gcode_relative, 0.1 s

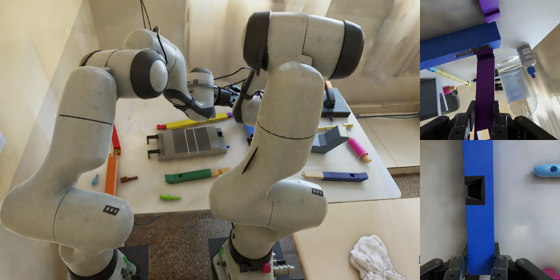R 409 -357 14, 0 0 -100, 8 -100 0, 31. L 610 -340 115, 16 -93 -34, 96 7 27, 26. Camera -317 -1 922, 66 -13 -74, -12 -99 7

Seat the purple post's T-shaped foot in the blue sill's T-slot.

T1 G91 G1 X0.0 Y0.0 Z0.0 A0.0 B0.0 C0.0 S0.1
T2 G91 G1 X-0.3 Y0.0 Z4.8 A0.0 B0.0 C0.0 S0.0
